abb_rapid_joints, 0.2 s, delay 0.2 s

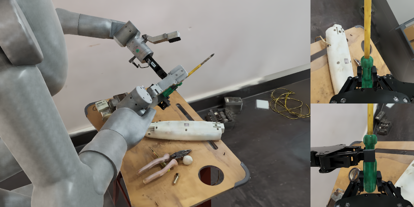R joints 12 23 -54 -94 66 12 -20, 429 57 157, 65 59 -48, 31 -78 -54, 22. L joints -24 37 42 -78 -67 38 -28, 468 64 181, 32 -83 -45, -50 -55 67, 17. Camera 44 -714 795, 33 72 -62, 91 -42 0
T_ROB_R: MoveAbsJ [11.9,23.0,-53.7,-94.1,65.5,12.3,-20.4], vmax, fine, tool0;
T_ROB_R: g_MoveTo 21.8;
T_ROB_L: MoveAbsJ [-24.2,36.6,41.8,-78.1,-66.8,38.1,-27.8], vmax, fine, tool0;
T_ROB_L: g_MoveTo 16.6;

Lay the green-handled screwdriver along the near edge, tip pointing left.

T_ROB_R: MoveAbsJ [11.8,22.9,-53.7,-93.9,65.4,12.2,-20.2], vmax, fine, tool0;
T_ROB_R: g_MoveTo 0.0;
T_ROB_L: g_MoveTo 44.0;
